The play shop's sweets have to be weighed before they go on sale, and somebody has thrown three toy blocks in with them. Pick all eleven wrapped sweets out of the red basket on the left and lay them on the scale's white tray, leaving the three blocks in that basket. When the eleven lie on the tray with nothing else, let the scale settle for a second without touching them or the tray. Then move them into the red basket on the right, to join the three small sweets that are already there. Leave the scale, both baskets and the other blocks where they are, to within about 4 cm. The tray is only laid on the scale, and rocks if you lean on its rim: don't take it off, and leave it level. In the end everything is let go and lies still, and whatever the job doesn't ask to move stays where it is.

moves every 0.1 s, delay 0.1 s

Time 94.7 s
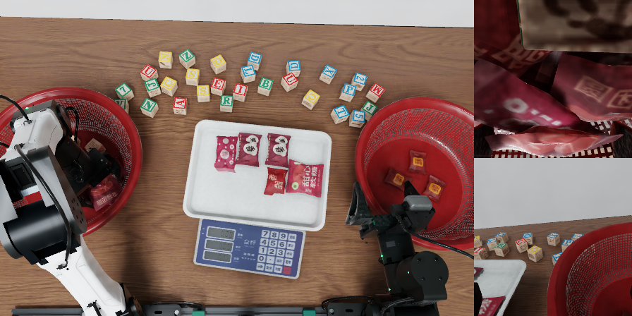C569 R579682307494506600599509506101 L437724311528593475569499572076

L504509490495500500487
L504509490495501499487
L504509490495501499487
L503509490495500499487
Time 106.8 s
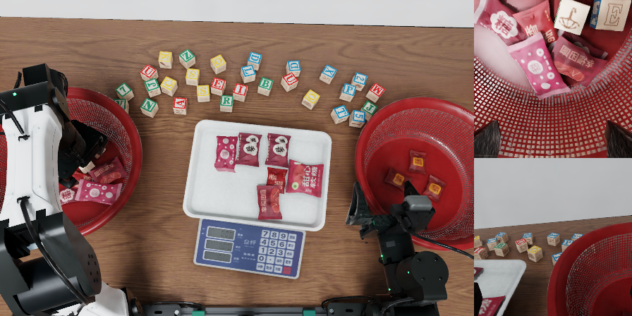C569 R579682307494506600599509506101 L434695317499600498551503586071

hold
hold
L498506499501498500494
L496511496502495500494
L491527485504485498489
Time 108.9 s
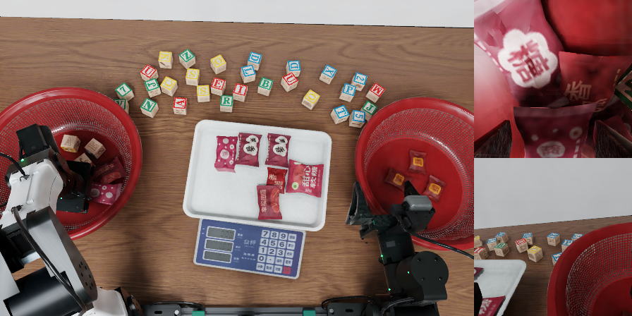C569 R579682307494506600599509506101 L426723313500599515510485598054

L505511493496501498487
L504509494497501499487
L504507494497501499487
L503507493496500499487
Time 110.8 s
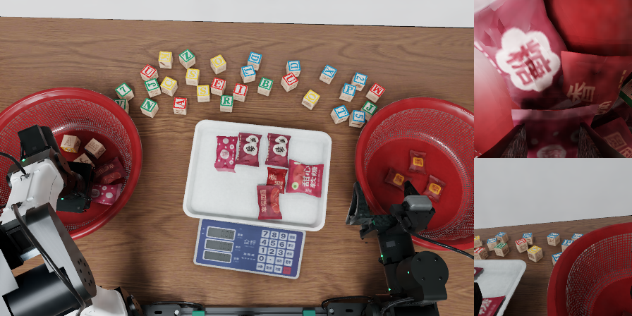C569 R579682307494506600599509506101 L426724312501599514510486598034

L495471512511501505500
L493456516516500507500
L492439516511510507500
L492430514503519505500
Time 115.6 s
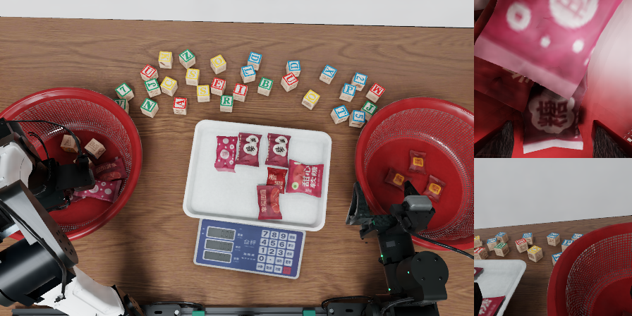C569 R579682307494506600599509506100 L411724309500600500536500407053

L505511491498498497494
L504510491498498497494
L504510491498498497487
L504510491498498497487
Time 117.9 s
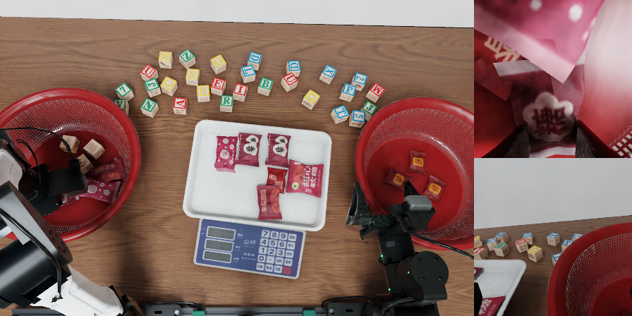C569 R579682307494506600599509506100 L407724306501600502540501408031

L492411524512484506500
L511407529511469502500
L524412533511458499500
L543431535511450496500
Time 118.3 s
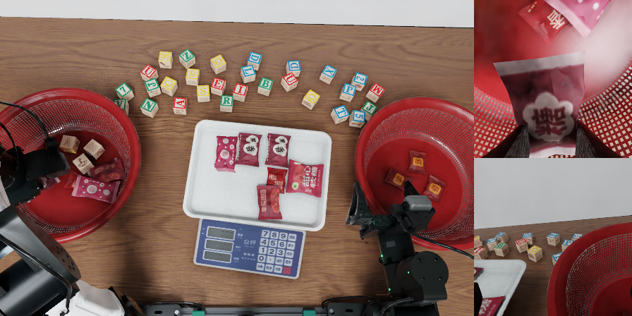C569 R579682307494506600599509506100 L406702310498600506555506417031

L553446536512445495500
L563462534512442492500
L566469533512440491500
L570473531511439490500
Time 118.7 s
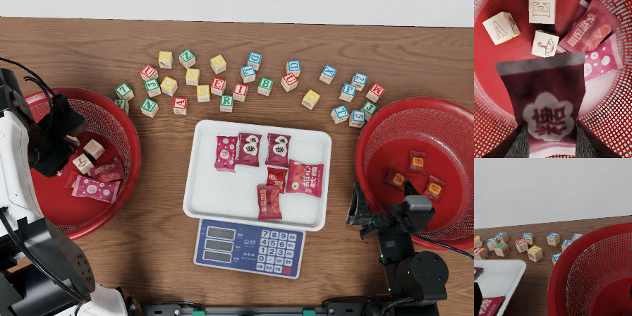C569 R579682307494506600599509506100 L423691320498599510587507451031

L573474531511439490500
L567474529511446491500
L558474526510453492500
L539476521509464495500
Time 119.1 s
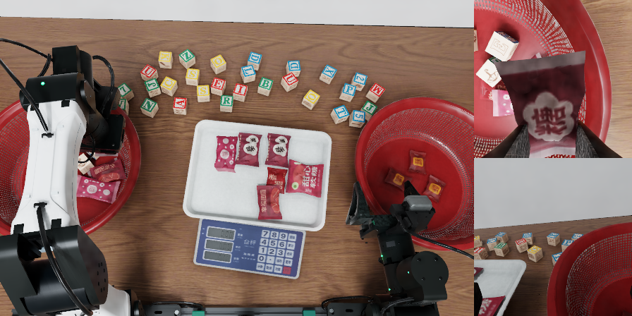C569 R579682307494506600599509506100 L447688328500599513600501499031

L526480517508473496500
L513485512506483498500
L505488510505490500500
L502488509505495501500
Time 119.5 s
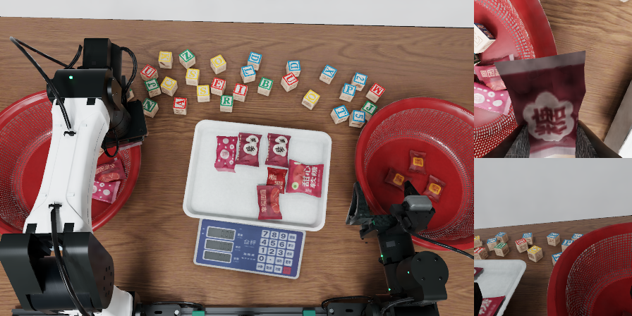C569 R579682307494506600599509506100 L456686331500599516597496524031

L502487509505497501500
L502487509505499501500
L502487509505499502500
L501490507504500502500
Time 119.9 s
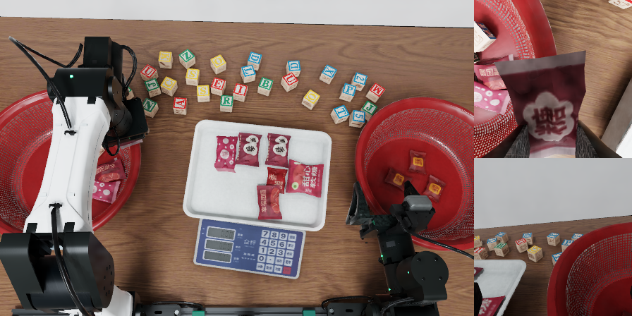C569 R579682307494506600599509506100 L456685332500598518596495527031

L500494504
L500496502
L500497501
L500498501
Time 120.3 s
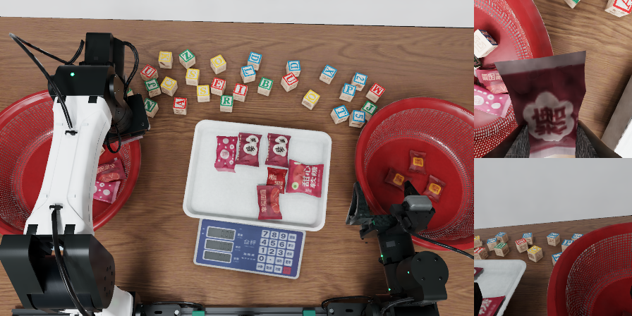C569 R579682307494506600599509506100 L456683333498598520596496527031

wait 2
L508499499
L516499499500501499500
L537501498499503499500
L553502497499505499500
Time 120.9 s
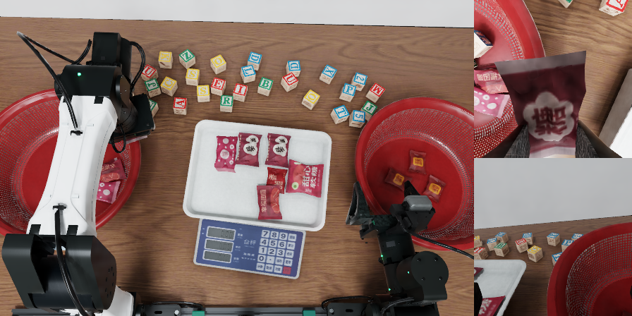C569 R579682307494506600599509506100 L460683333499598520597496525031

L569503496497506498500
L574506495496506498500
L575509493494506499500
L574510492493506499500
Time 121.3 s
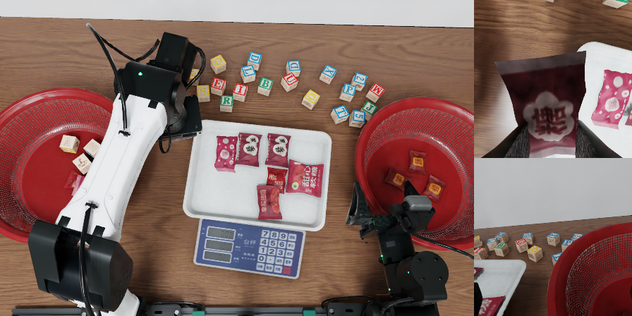C569 R579682307494506600599509506100 L484682333503598521599494513031

L574510493494506499500
L574509494494506499500
L575510492494507499500
L576510493494507499500
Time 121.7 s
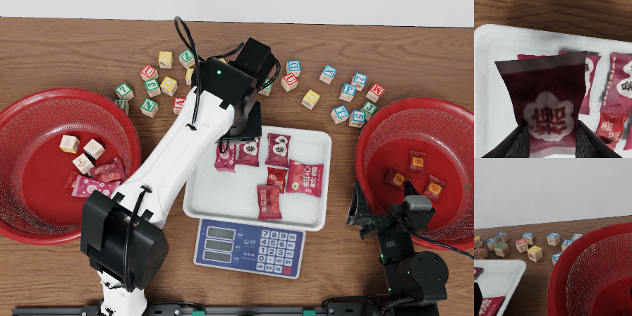C569 R579682307494506600599509506100 L511684332507598517600493501031

L574516492493507499500
L573521493493506499500
L558534493494505499500
L545544494494504499500
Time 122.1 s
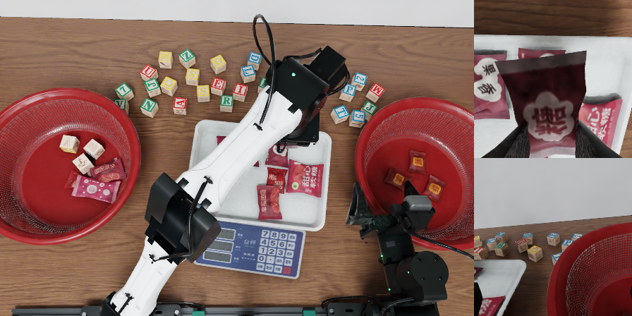C569 R579682307494506600599509506100 L537687331508599513599493491031

L522545494494501500500
L510543497495500500500
L498536494495499502500
L493528491494500502500
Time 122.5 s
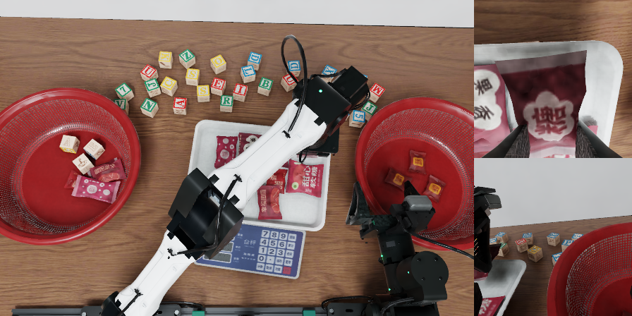C569 R579682307494506600599509506100 L547700331510599512599491488031

L494514492495499501500
L495505493496500500500
L496501494497500500514
L496500494497500500513
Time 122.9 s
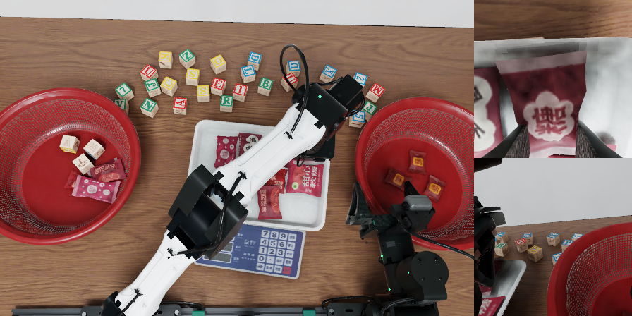C569 R579682307494506600599509506100 L547705331508599510599493488033

L496500494497500500508
L496500494497500500500
L496501494
L497499495
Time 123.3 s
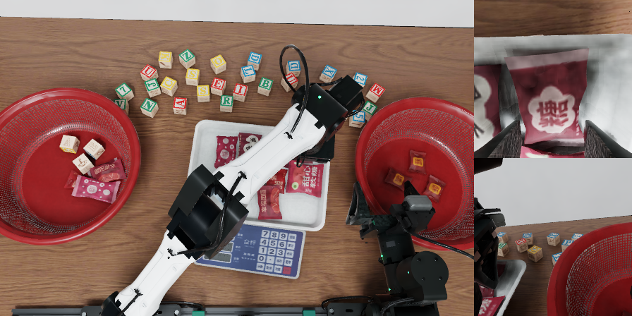C569 R579682307494506600599509506100 L546705330508599509599493488043

L498497497
L499495499
L498496500
L499498500
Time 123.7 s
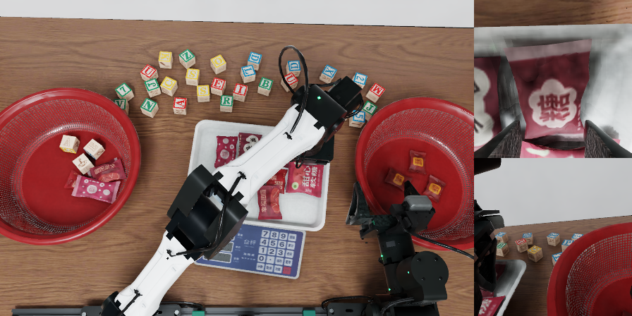C569 R579682307494506600599509506100 L546705329509599508599492488043

hold
L499502501
L499501501
L499502501
L499502501
L499502501
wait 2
L500494501
L500486500
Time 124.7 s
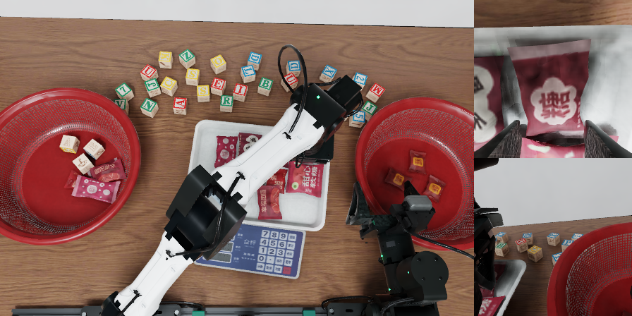C569 R579682307494506600599509506100 L546704329509599508599492488043

L490468502501494500500
L481456504503489499500
L456462503503481500500
L439464503506474499500
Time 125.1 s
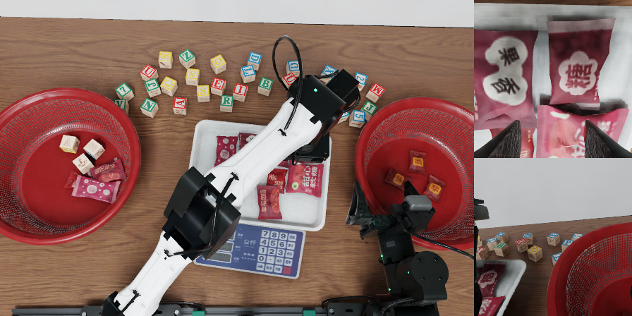C569 R579682307494506600599509506100 L540698327505600504600495494043

L424475500506468501500
L420489500505465503500
L420501498503463505500
L419505498502461506500
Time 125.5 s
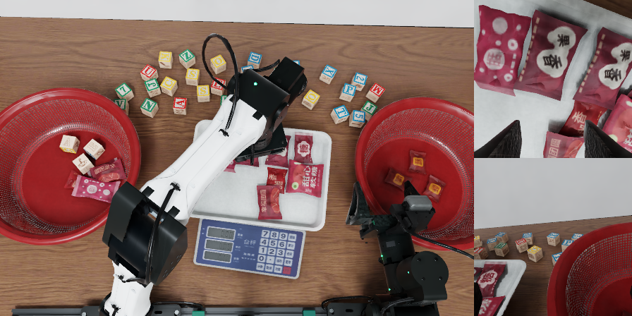C569 R579682307494506600599509506100 L515690325503600509596495526043

L419504498503459507505
L419501499505458507505
L419500499505459507500
L418501499504459507500
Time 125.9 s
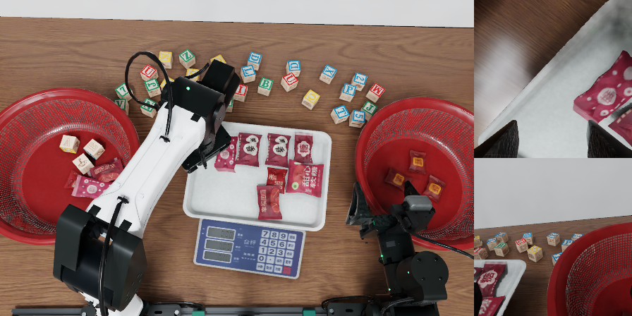C569 R579682307494506600599509506100 L487691322493600507577500564046

L417503499504461507500
L417504499503462507500
L420505499503466507500
L422507500502470507500
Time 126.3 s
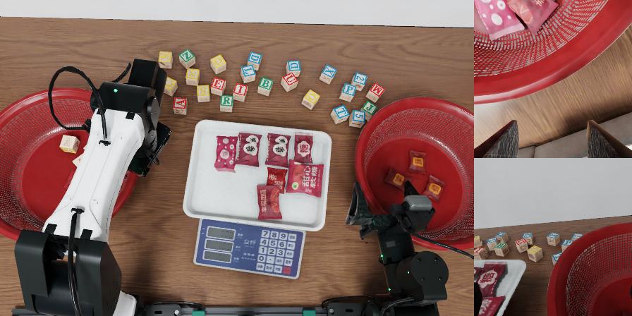C569 R579682307494506600599509506100 L460692321486599504542502591046

L433507500502477506505
L443508500501482506505
L461508501500489505500
L472508501498494504500
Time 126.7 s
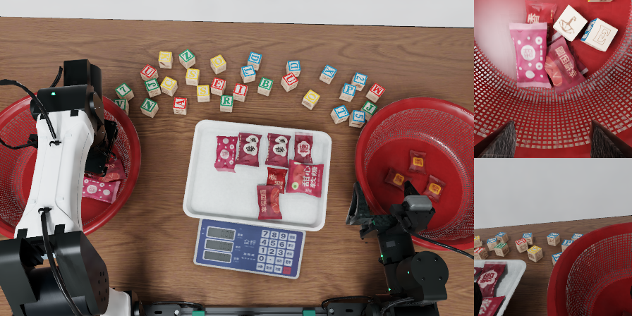C569 R579682307494506600599509506100 L438692320482598503515500599050

L485508502497498503500
L491508503497500503500
L494507505498501503500
L494507504498501503500
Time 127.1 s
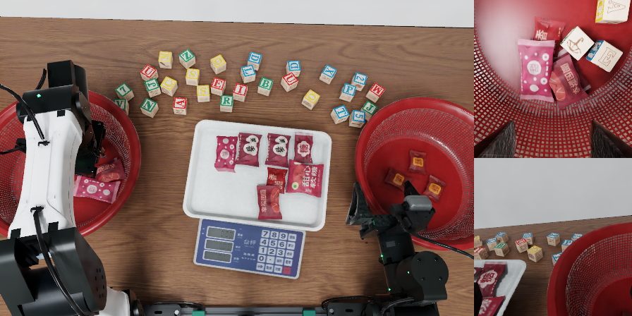C569 R579682307494506600599509506100 L434693320481598502510500599050

L494506504498501503500
L495507504498501503500
L496505504
L497502503
L498500502
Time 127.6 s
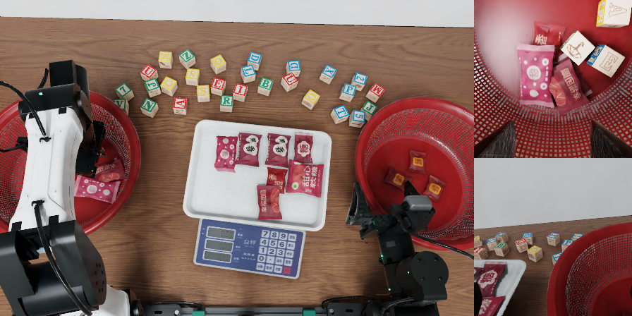C569 R579682307494506600599509506100 L433695320479598500511502599050

L499499502
L500499502
L500499502
L501499501
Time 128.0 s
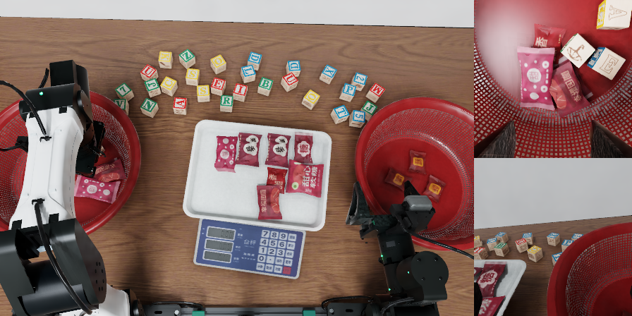C569 R579682307494506600599509506100 L433695320478598500511503599050

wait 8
L498505498501500499512
L496510495502500499512
L492528484504501499506
L489543470504503498500
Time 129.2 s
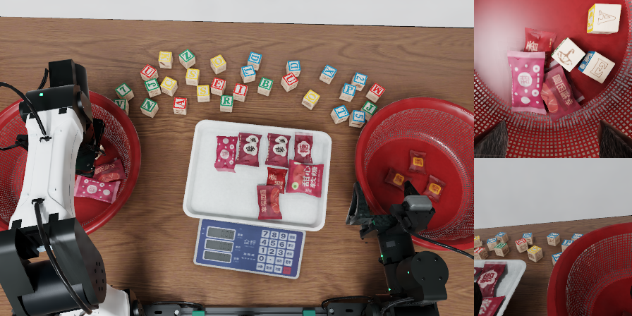C569 R579682307494506600599509506100 L432697323477597505511498599061

L489549466504504497500
L491550469504506496500
L496546479502506496500
L500541484499505495500
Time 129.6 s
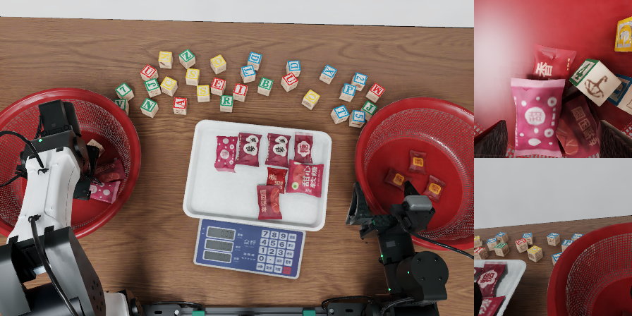C569 R579682307494506600599509506100 L426712316477596513512489599061

L503529491498504496500
L504526490496503496500
L505522489496502496500
L504520489497501496500
